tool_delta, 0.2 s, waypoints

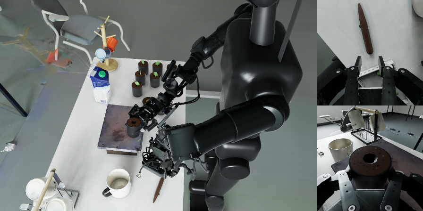R -114 926 714, -67 32 -67, -71 0 71, 63. L 18 990 532, -3 100 3, -85 -4 53, 38. Camera 1057, 0 73 68, 100 0 0

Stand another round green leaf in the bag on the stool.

R500500500500500500489 L474506490493498544501
